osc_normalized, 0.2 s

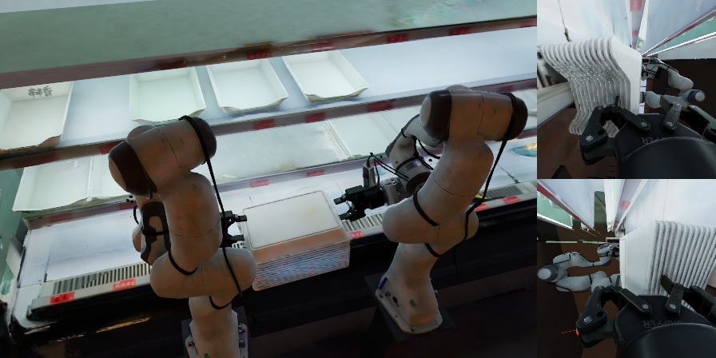R 241 -152 192, 1 98 -21, 1 -21 -98, 86. L 243 159 196, -3 -99 -10, -1 -10 99, 88. Camera -560 295 1135, 72 -19 -67, -26 -97 0

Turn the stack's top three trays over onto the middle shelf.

[0.001, 0.003, 0.042, 0.002, 0.007, 0.016, -0.96, -0.003, -0.007, 0.091, -0.017, 0.001, -0.003, -0.98]
